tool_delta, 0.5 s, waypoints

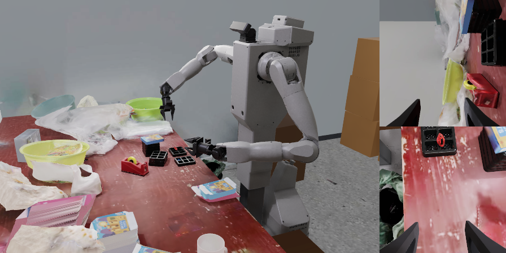R -145 761 2240, 14 82 -55, -97 0 -25, 49. L -18 747 1766, -83 1 55, 0 100 -1, 47. Camera 920, 0 34 94, 100 0 0

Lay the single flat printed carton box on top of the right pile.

R500500500500500500501 L505500501501501499501
